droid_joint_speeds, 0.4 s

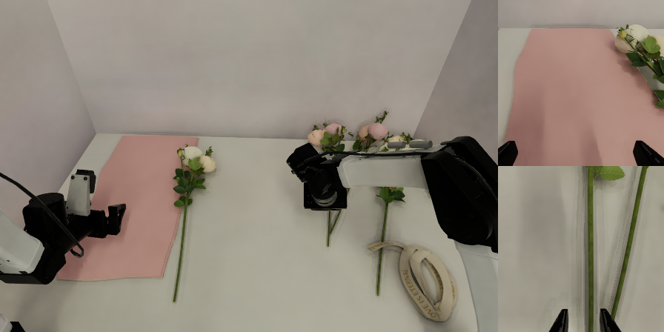R joints 36 125 88 -34 32 37, 436 -193 49, 53 -27 -80, -17 -96 21, 27. L joints -1 97 16 59 8 0, 375 370 78, 91 -16 -37, -15 -99 5, 93. Camera -156 16 691, 75 0 -66, 1 -100 1

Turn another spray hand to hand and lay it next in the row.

[-0.01, 0.00, 0.01, 0.00, 0.00, -0.01, 0.70, 0.00, 0.00, 0.00, 0.00, 0.00, 0.00, 0.00]
